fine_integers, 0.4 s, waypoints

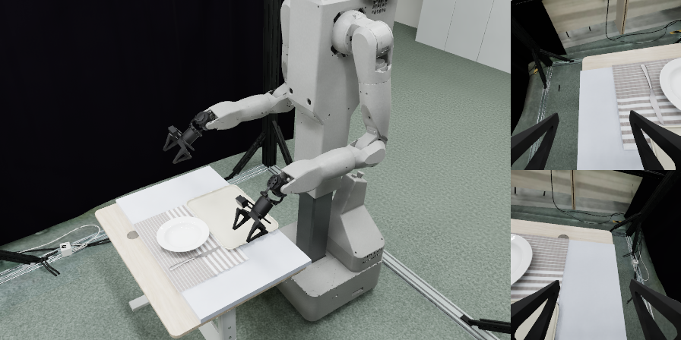R 605 -279 230, 80 -8 -59, 2 -99 15, 89. L 594 296 210, 78 8 -62, -2 -99 -14, 89. Base. Camera 1205 1329 1298, -45 -69 -56, -84 54 0
60501,-27875,22985,26913,1340,13466,8914,59400,29580,21018,-27227,1163,-12998,8894,0,0,0

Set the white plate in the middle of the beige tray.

60501,-27875,22985,26913,1340,13466,8974,59399,29580,21018,-27227,1163,-12998,8894,1904,0,0
